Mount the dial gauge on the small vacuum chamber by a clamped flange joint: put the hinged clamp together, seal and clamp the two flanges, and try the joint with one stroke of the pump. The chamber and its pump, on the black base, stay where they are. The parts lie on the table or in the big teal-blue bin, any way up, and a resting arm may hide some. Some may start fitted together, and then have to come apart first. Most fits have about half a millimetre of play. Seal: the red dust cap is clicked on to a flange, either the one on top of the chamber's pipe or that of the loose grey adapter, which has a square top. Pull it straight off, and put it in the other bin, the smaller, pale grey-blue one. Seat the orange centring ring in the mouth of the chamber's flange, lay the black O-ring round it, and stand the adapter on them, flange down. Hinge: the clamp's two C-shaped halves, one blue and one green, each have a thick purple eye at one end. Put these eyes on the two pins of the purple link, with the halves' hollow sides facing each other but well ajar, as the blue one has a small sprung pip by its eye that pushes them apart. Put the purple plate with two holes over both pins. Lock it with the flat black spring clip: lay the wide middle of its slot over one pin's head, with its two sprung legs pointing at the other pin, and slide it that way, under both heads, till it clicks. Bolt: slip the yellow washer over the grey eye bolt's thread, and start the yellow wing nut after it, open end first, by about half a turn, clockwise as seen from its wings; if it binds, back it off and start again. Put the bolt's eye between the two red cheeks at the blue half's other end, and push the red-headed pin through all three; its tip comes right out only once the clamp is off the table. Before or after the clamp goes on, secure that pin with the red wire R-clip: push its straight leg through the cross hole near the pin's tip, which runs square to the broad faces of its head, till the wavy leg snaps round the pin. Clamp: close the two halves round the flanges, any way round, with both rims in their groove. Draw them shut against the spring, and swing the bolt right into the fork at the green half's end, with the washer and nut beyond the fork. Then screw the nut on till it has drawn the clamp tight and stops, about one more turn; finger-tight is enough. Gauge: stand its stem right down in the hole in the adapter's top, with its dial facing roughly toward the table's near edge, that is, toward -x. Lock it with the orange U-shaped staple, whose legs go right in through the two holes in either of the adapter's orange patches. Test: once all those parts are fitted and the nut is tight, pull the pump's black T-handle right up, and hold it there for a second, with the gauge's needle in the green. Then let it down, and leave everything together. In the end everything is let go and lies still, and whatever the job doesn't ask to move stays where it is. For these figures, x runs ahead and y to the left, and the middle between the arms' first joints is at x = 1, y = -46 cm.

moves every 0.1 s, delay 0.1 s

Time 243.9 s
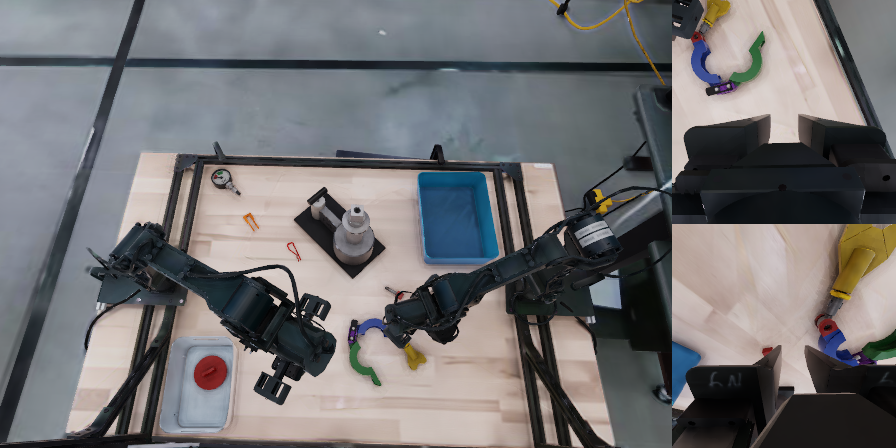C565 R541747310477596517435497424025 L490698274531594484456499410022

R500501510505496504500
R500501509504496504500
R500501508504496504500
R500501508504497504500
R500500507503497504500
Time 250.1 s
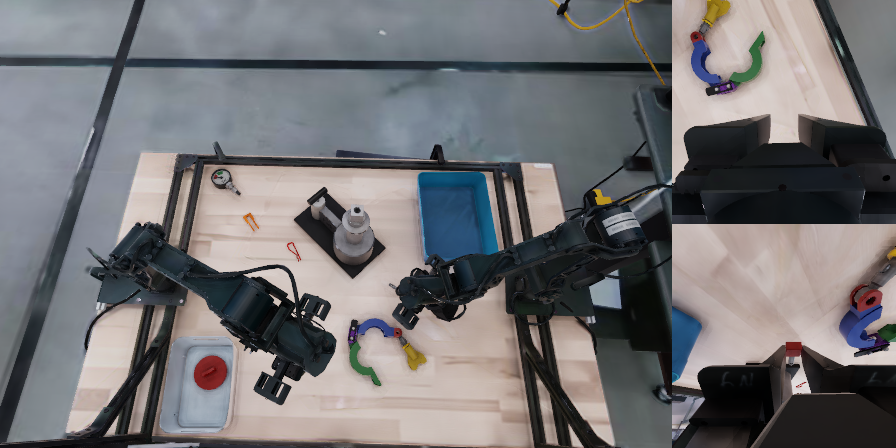C565 R540744321461590518442491419016 L490698274531594484456499410022

R500493493482510498490
R500494493483510498490
R500494492483510498490
R500494492482510497490
R500494492482509497490
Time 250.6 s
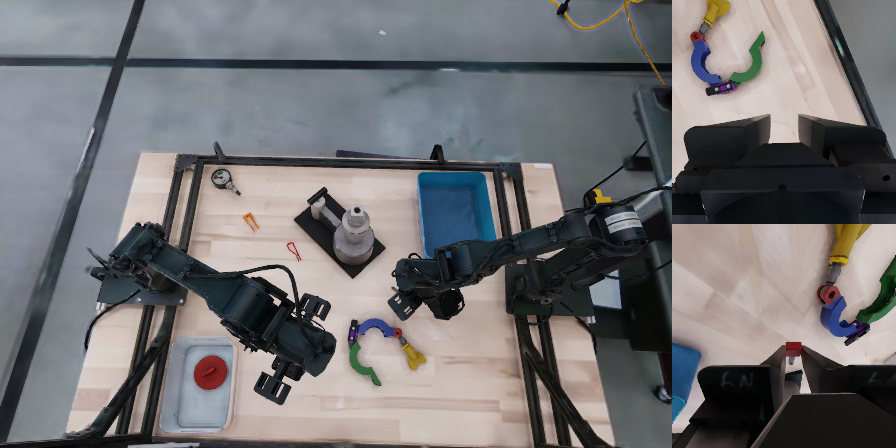C565 R540742317466594496428472437016 L490698274531594484456499410022

R500493493483510497490
R500494492483510496490
R500494492483510496490
R500494491483510496490
R500494491483510495490
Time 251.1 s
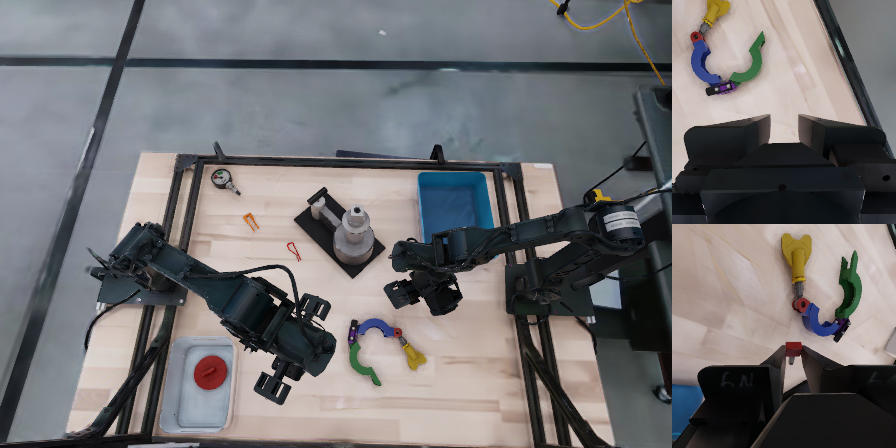C565 R541739313470592474416461461016 L490698274531594484456499410022

R499495491483510494490
R498495492483509495490
R497497492483509494490
R497499493484509493490
R496500493484509493490
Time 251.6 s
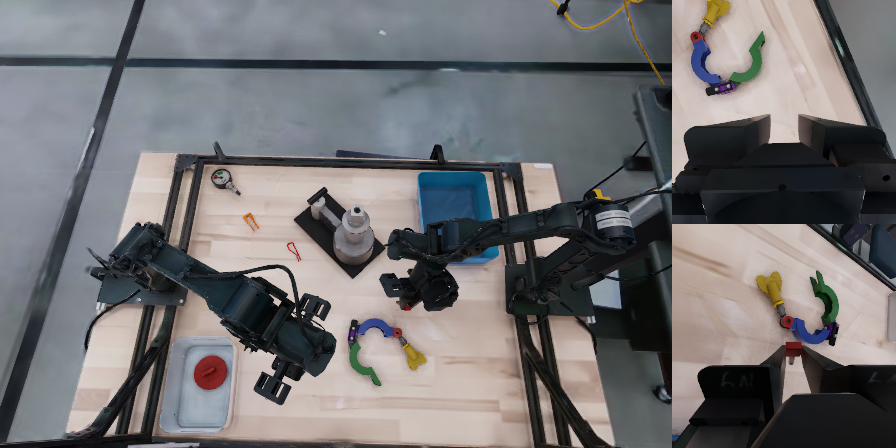C565 R540738309473584453408464488016 L490698274531594484456499410022

R496501493484509494490
R496502494483509493490
R497502493483509492490
R497502492485507493490
R497502492487506494490
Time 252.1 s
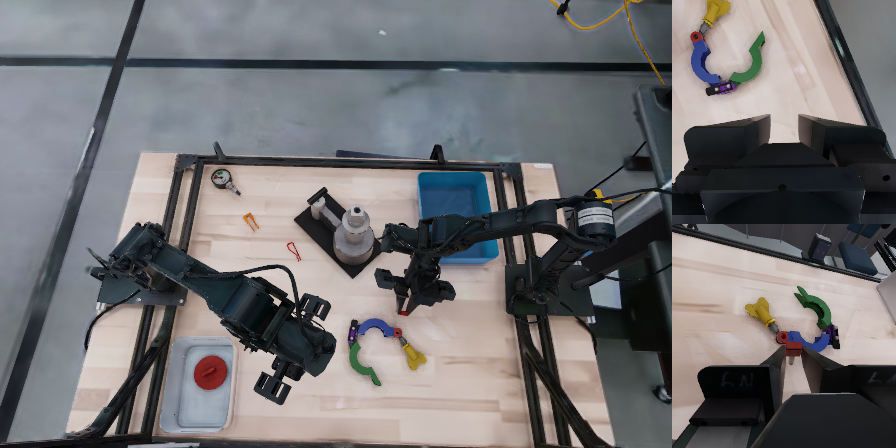C565 R539739305474572435404476512016 L490698274531594484456499410022

R498501493489505495490
R499500493491504496490
R499500494493504496490
R499499494493503497490
R499500494494503497490
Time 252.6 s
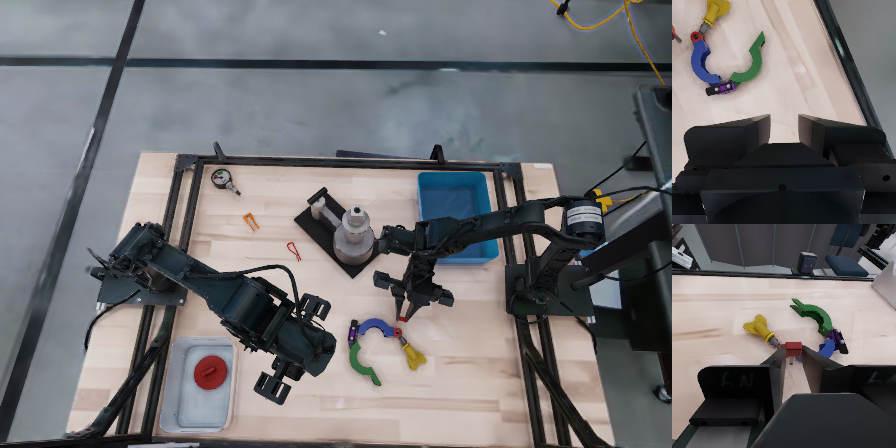C565 R538740301474564427403485521016 L490698274531594484456499410022

R499500495494502497490
R500500497496502498490
R499499496497501499490
R499499496496502498490
R500499495495502498490
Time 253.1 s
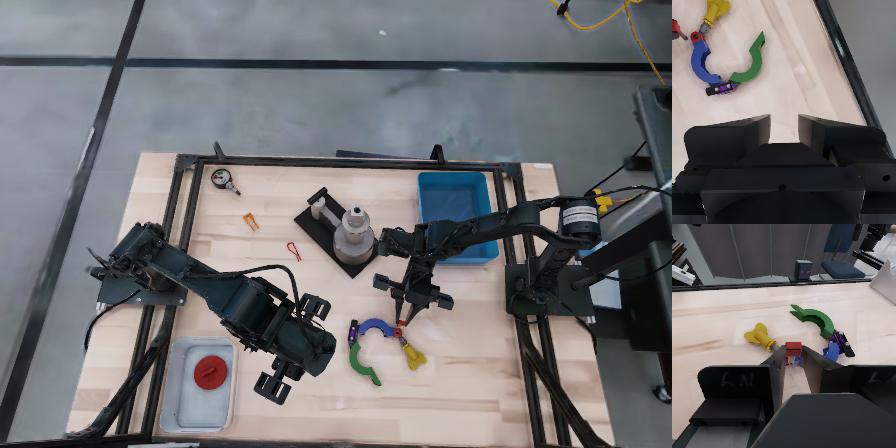C565 R538740299474558423404491526016 L490698274531594484456499410022

R500499495495502498490
R500499495496501498490
R500499495496502498490
R500500494496502497490
R499499496496502498490
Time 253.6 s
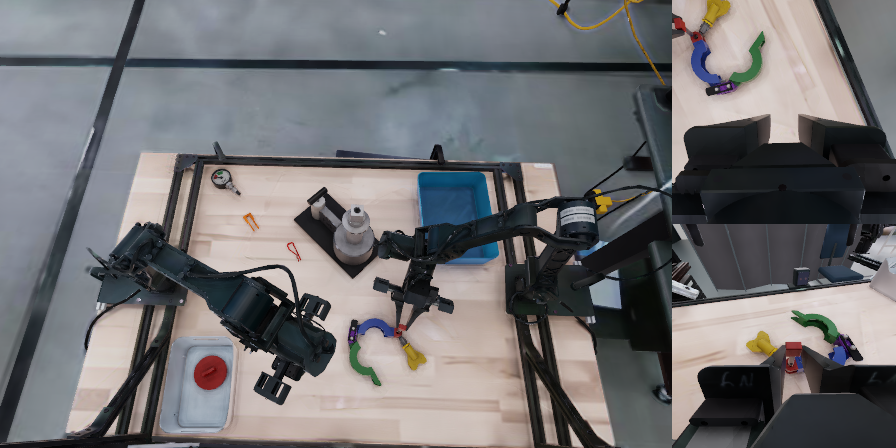C565 R538740296474554420404497529016 L490698274531594484456499410022

R499499498
hold
hold
hold
R499502500
R498505501
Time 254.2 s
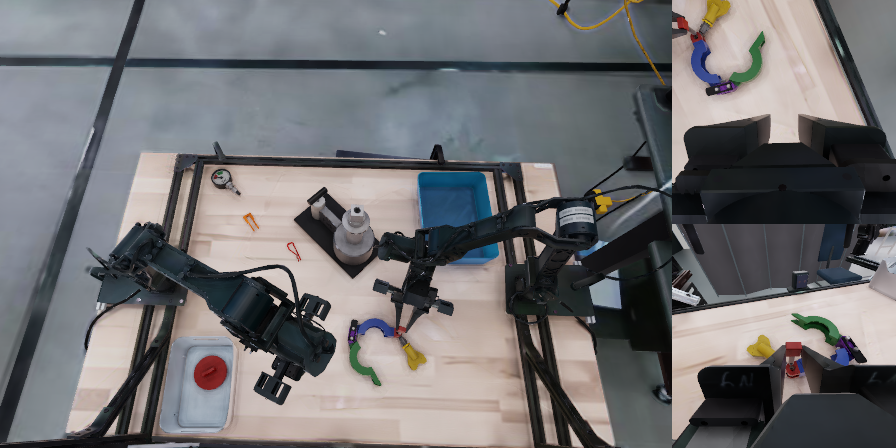C565 R538740295473552419405499530016 L490698274531594484456499410022

R498507501500501500490
R499505500
R499505500
R500505500
R500505500
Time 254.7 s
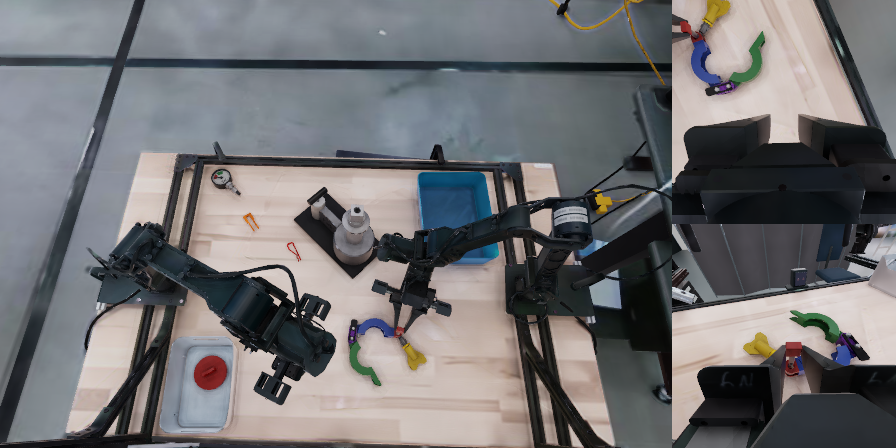C565 R537742295472551418405498531016 L490698274531594484456499410022

R500506500
R500507501
R501506501
R501506501
R501509501
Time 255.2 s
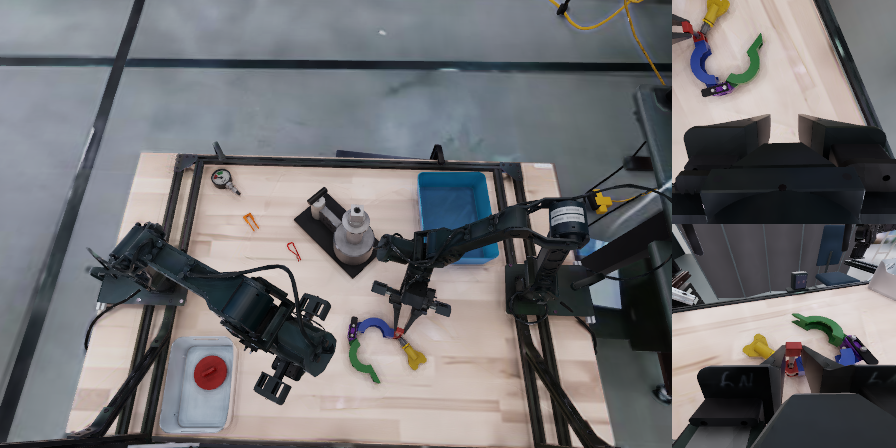C565 R537742295472549417405498531016 L490698274531594484456499410022

R501510501
R501509502
R501510501
R501511502
R501512502502501498490
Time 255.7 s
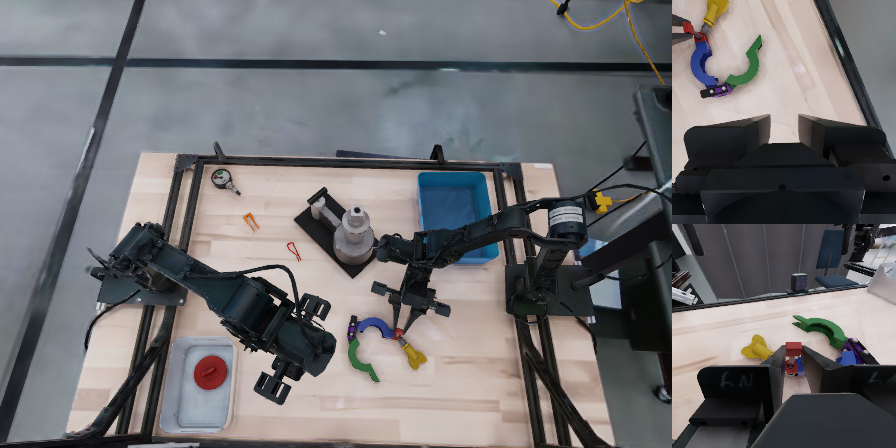C565 R537742295472547417405496530016 L490698274531594484456499410022

R501510502
R501508502
R502507502
R502507502502501498490
R502508502502501498490
R502508502502501498490
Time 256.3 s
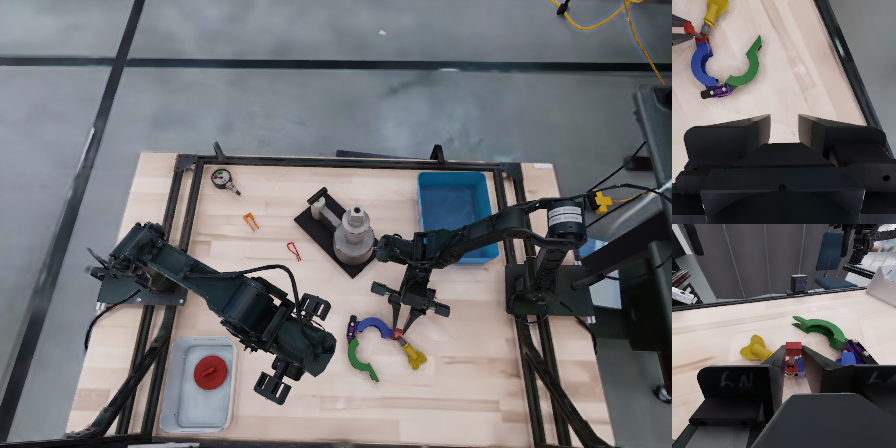C565 R537742294471547416405495530016 L490698274531594484456499410022

R501508502503501498490
R501507502503501498490
R502508502502501498490
R501508502502501498490
R501508502502501498490
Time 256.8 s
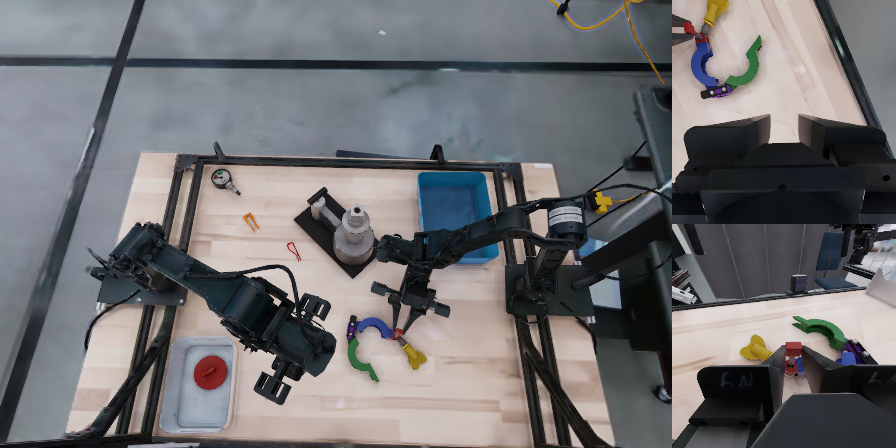C565 R537742294471547416405495530016 L490698274531594484456499410022

R501507502503501498490
R502508503503501498490
R501507503502501498490
R502508502502501498490
R502508502502501498490
R501508502502501498490
R501507502503501498490
R501507502503501498490
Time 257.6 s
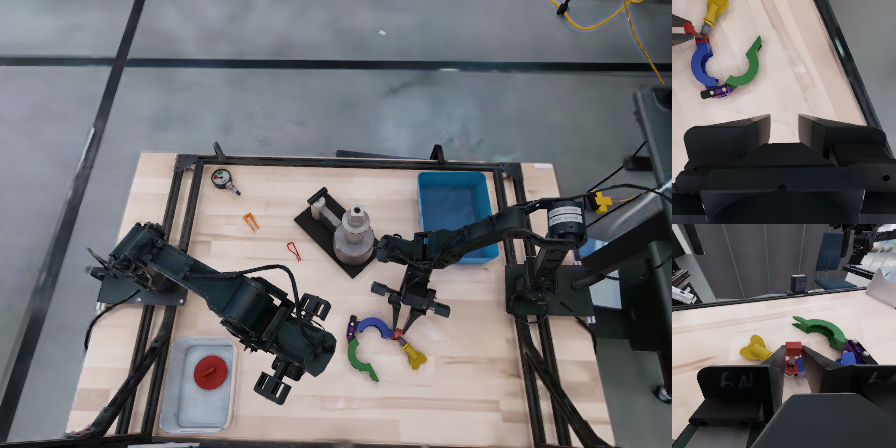C565 R537742294471547416405495530016 L490698274531594484456499410022

R502507502502501498490
R502503502502501498490
R502499502502501498490
R502496502502501498490
R502496502502501498490
R500491501
R499489501
R500493500
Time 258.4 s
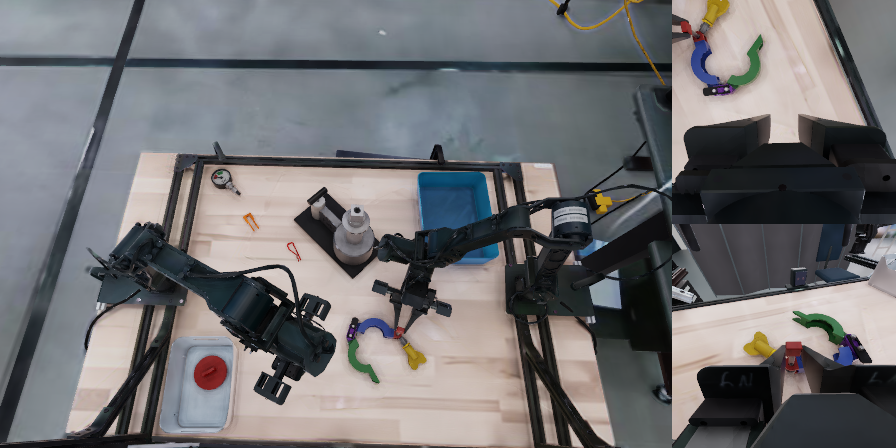C565 R538741296472551419405498531016 L490698274531594484456499410022

R500497500
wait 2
R499501501
R500503501
R501504501
R501504500
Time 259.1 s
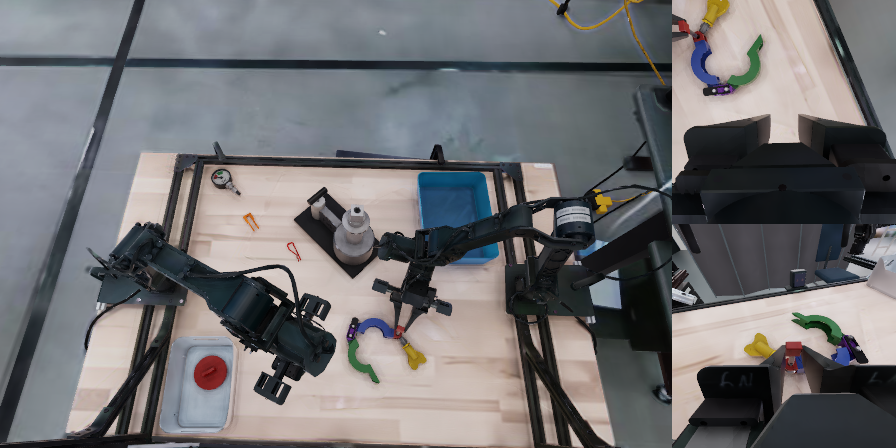C565 R538742296472551419405498532016 L490698274531594484456499410022

R500505500
R500505500
R500503500
R500501500
hold
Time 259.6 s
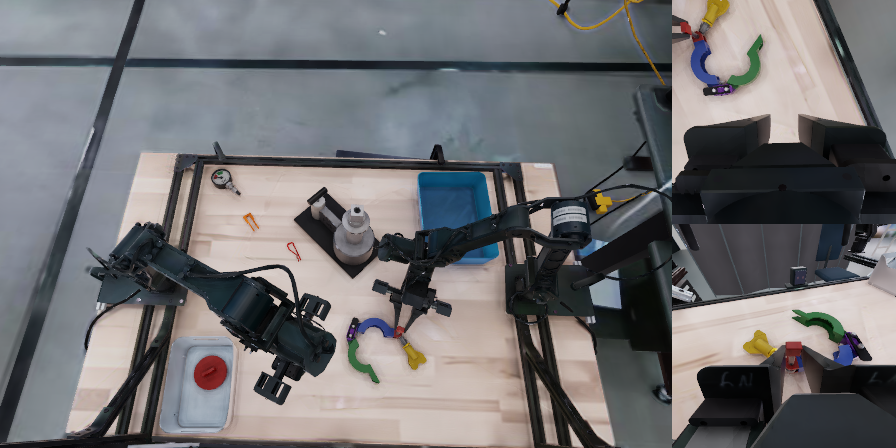C565 R538743296472551419405498532016 L490698274531594484456499410022

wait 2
R500500502
R501501503
R501503502
R500504500
R499504500
R500505501
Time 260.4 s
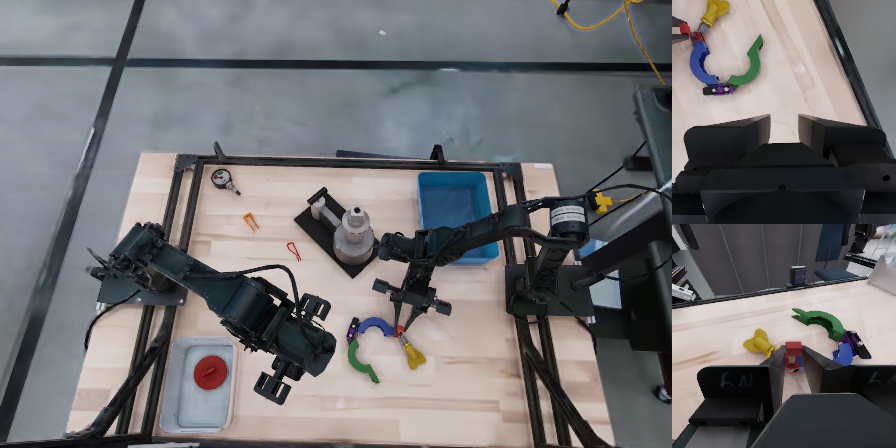C565 R538744296472551418405498532016 L490698274531594484456499410022

R501505500
R501503500
R501502500
R500503501
R500503501
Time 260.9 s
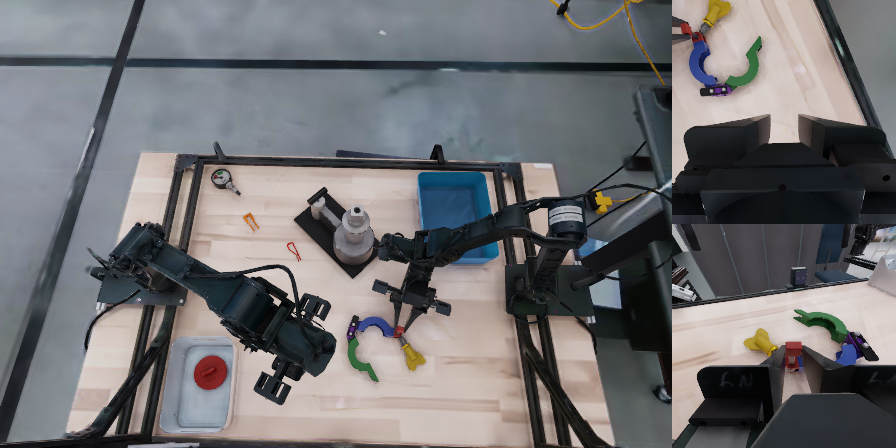C565 R538744296472550418405498531016 L490698274531594484456499410022

R500502501
R501502501
R500502501
R501502500
R500502501
R501503501
R501502500
R501502500
R501503500
R501503499
R501503501
R502503502
R501503502
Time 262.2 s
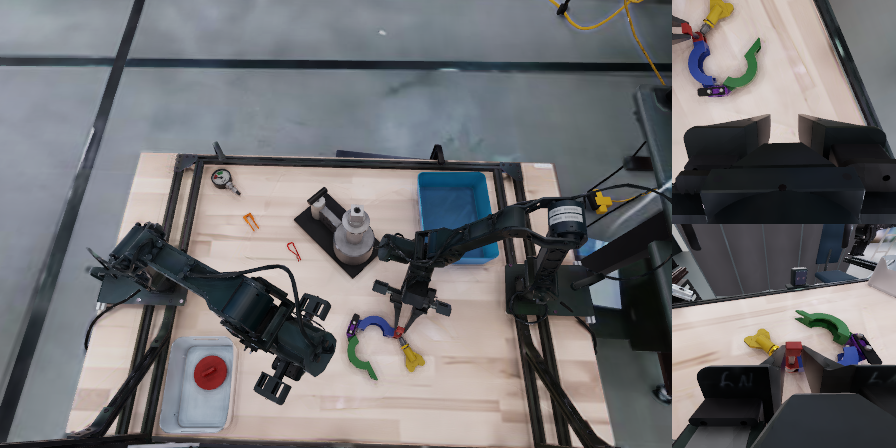C565 R538744296472550418405497531016 L490698274531594484456499410022

R499503502
R498503501
R498500498
R500500498
R502500499
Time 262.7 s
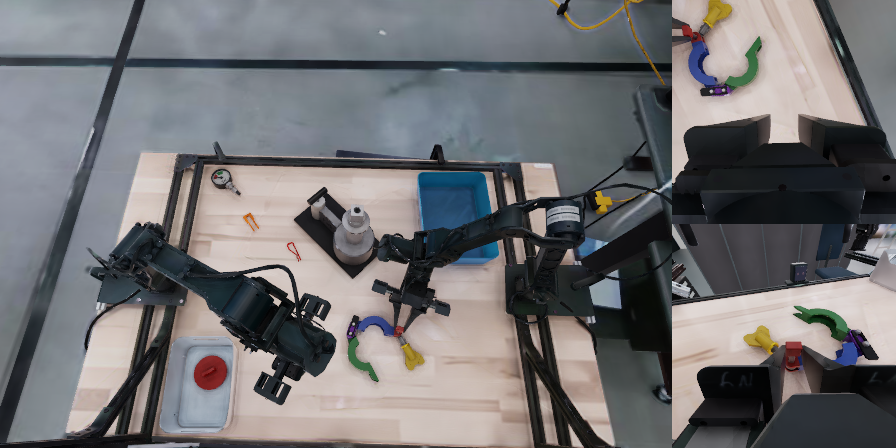C565 R538746296472551419405498532016 L490698274531594484456499410022

R502501500
R501501502
R500500502
R498501502
R498501500
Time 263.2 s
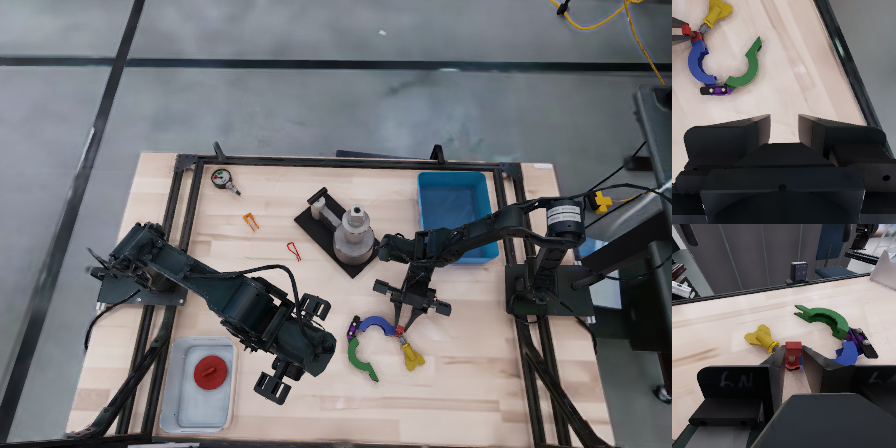C565 R538746297472552419405498532016 L490698274531594484456499410022

R498500498
R500500499
R501501500
hold
hold
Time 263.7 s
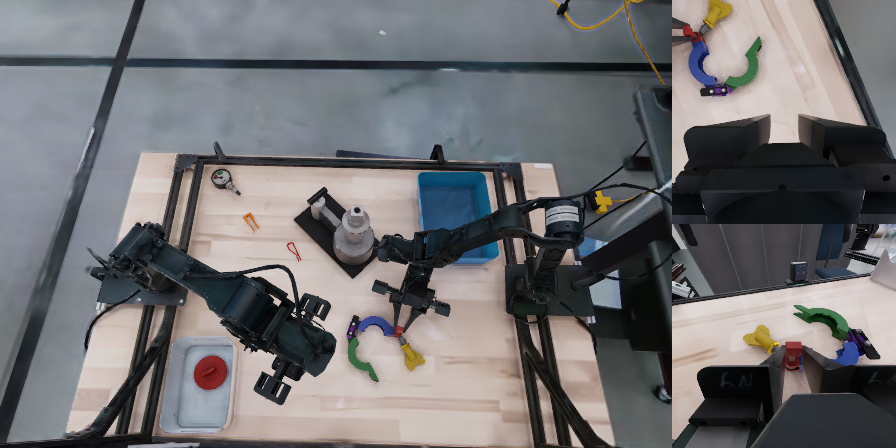C565 R538746297472551419405498532016 L490698274531594484456499410022

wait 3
R500502500
R500503500
R500504500
R500505500
R500503500
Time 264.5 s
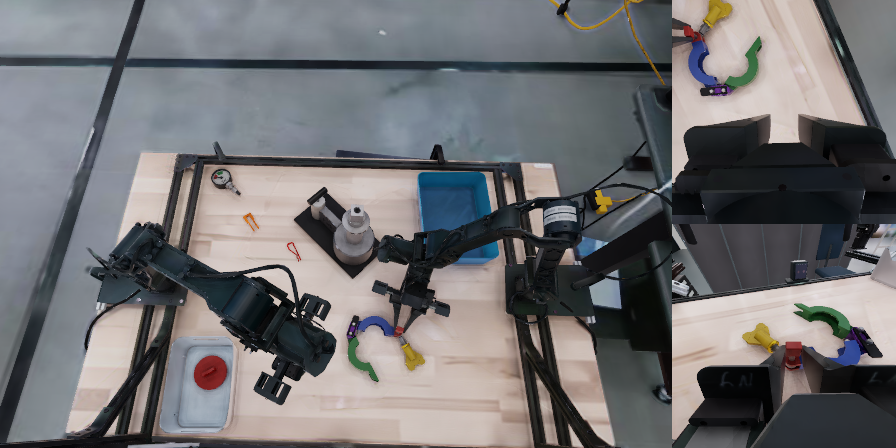C565 R538747297472551419405498532016 L490698274531594484456499410022

hold
hold
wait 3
R501500500500500500514
R500500500501500500509
R500500500500500500507
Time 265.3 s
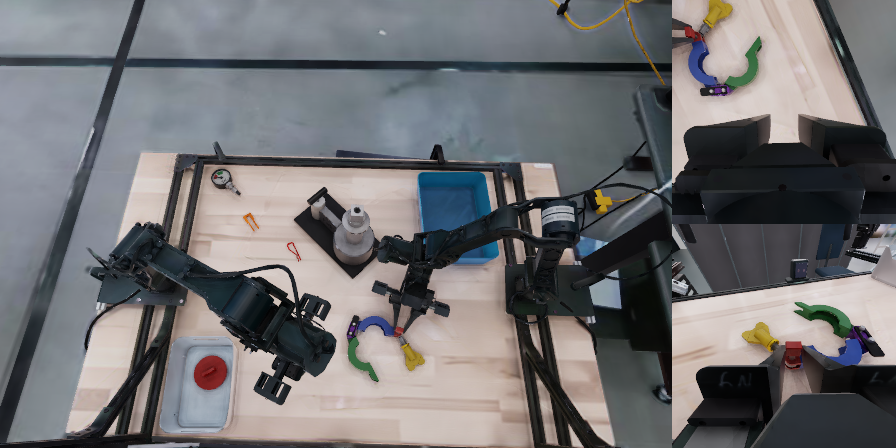C565 R538748297472552419405498532021 L490698274531594484456499410022

hold
hold
hold
R501494503501500499500 L499497501498499498500
R501489505 L498496501497498497500
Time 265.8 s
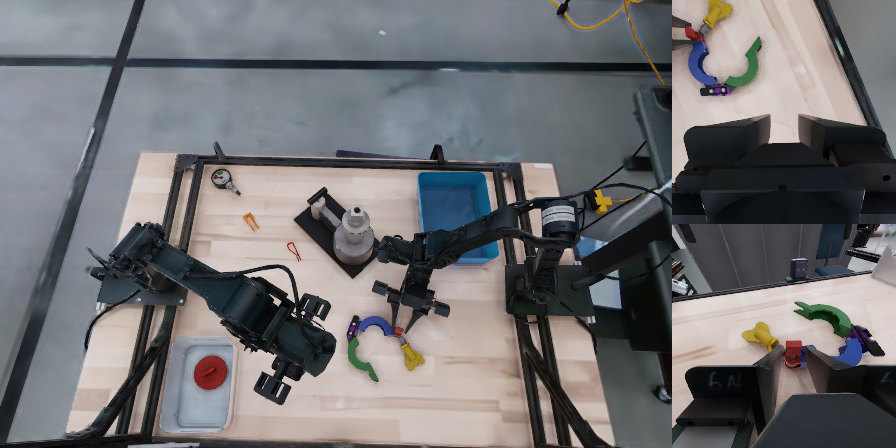C565 R538747297472552419405498532025 L490698275531594484456499410022

R502486506 L497495502496497496500
R501487506500501500500 L496496502496497497500
R501486506 L496495501496497497500
R502486506500501500500 L496494501496498497500
R502491503 L498497501498498498500
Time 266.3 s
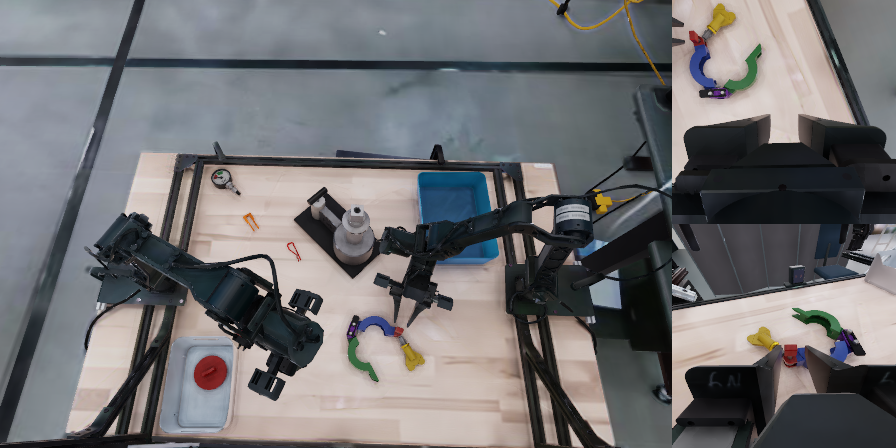C565 R539740300472552420406499533025 L488695275538590479460495408022

R498496502503504496500 L496494502495497496500
R494498502506508493500 L494491504493495494500
R493497502506509493500 L493490503492495494500
R494499501505509493500 L493490504492494494500
R494500501506509493500 L493490504492494493500
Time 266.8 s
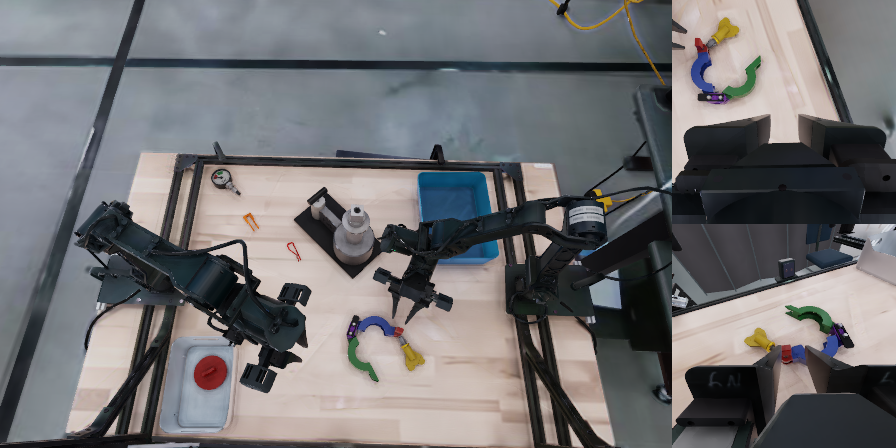C565 R537739301469561427410505543025 L486691277547584473466489406022

R494500501506509493500 L494489503492495493500
R494500501506509493500 L494489504492494493500
R494500501505510492500 L492489504491494493500
R495501501505509493500 L493490504492495494500
R495501501506510492500 L496495503496497497500
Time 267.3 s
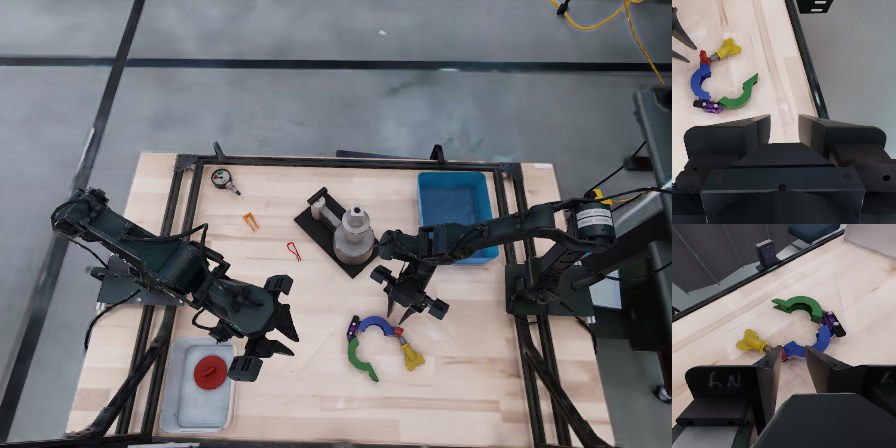C565 R534740302467572440419511558025 L483685279560573467474479406022

R495501501508512490500 L499499501
R493502502509514489500
R494502502508514489500
R494502502508514489500
R494502501508513489500
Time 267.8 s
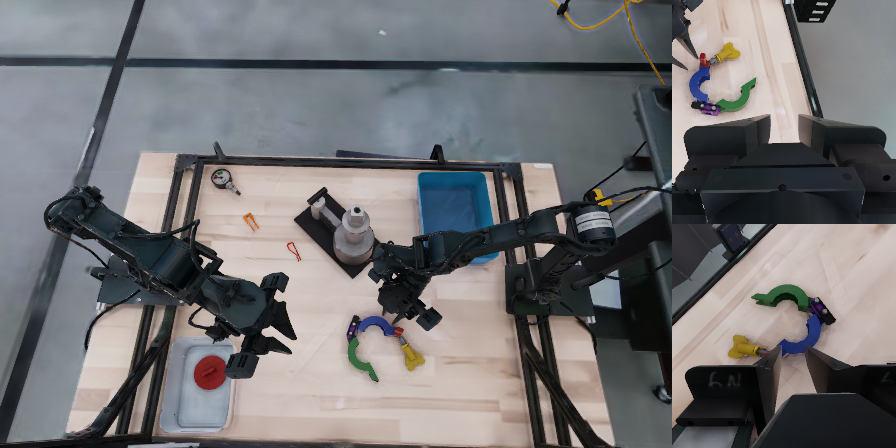C565 R531741303470586458437515576025 L482685279561572467475478406022

R494502501509513489500
R495502501509514489500
R494502502508514489500
R494503502508514489500
R494503501508513490500
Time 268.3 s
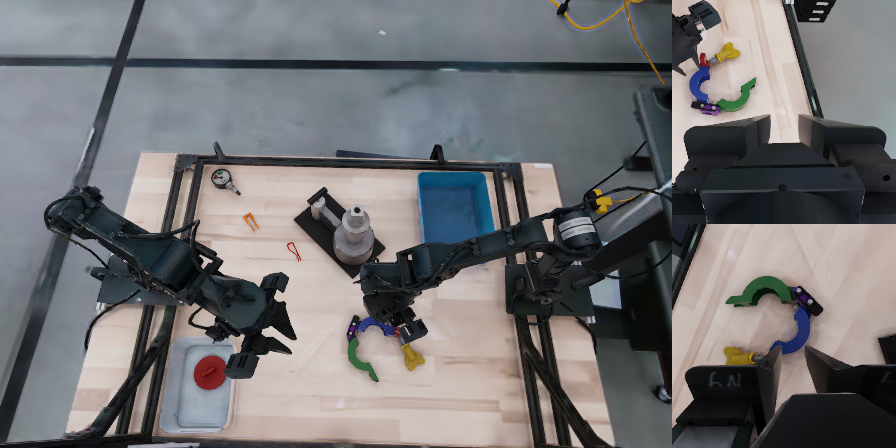C565 R529742304479595476456513589025 L482685279561572467475478406022

R495504501507512491500
R496504501505508493500
R497504501504506495500
R497504500504505495500
R497504500503505495500
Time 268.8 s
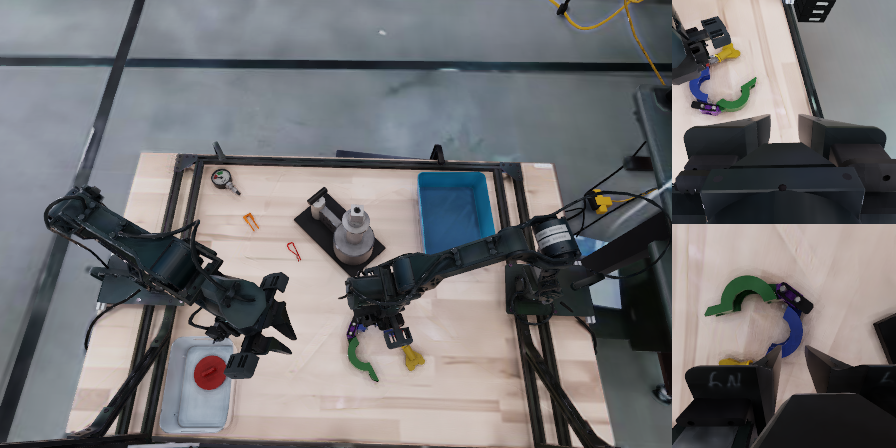C565 R527744304489599489472508596025 L482685279561572467475478406022

R497503501503505496500
R498504501503505497500
R499503500502504497500
R498503500502503497500
R498503500502503497500
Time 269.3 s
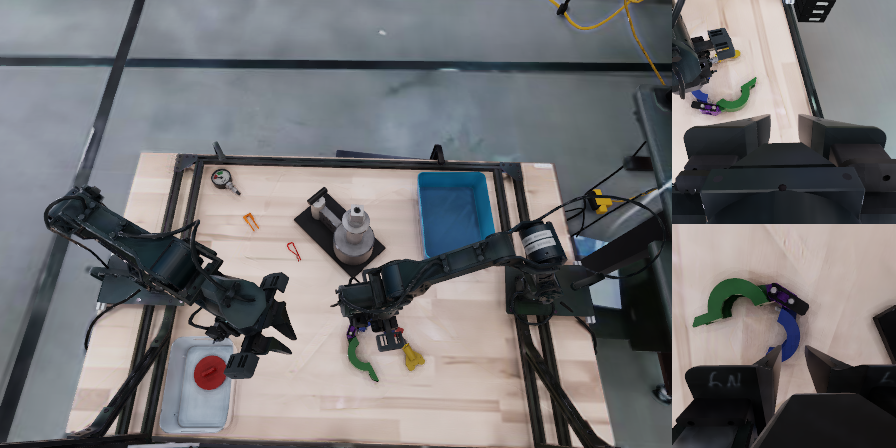C565 R526745305494600494480505598025 L482685279561572467475478406022

R498504500502504497500
R498504501502504497500
R497504500502504497500
R497503500503504497500
R498503500503504497500
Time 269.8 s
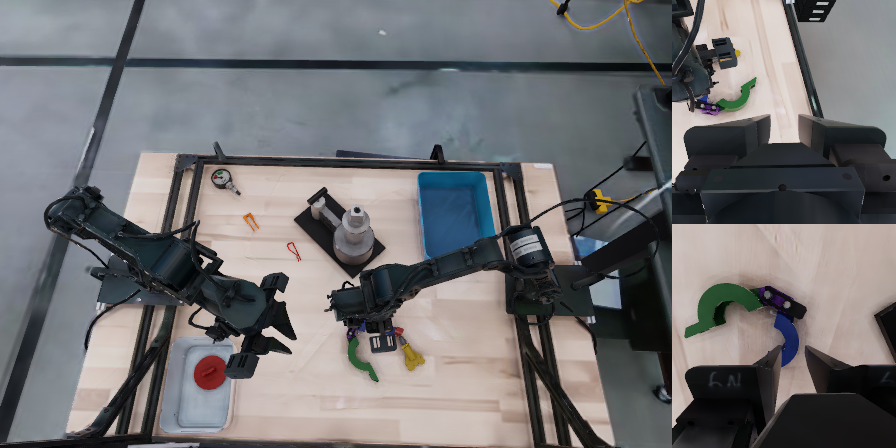C565 R524747305500600499488501599025 L482685279561572467475478406022

R499502501502502498500
hold
hold
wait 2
R500503500500500500508
R500506500500500500508
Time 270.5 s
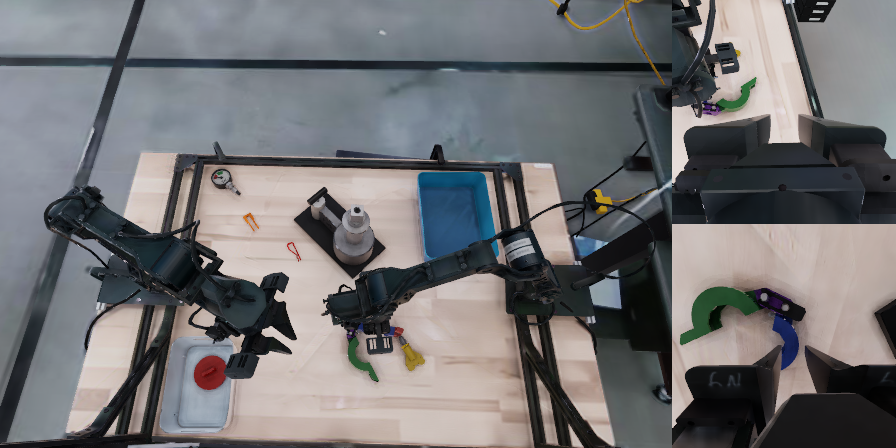C565 R524748305502600500490500599027 L482685279561572467475478406022

R501508500499499500505
R501507500
R501506500
R500505500
R500505499
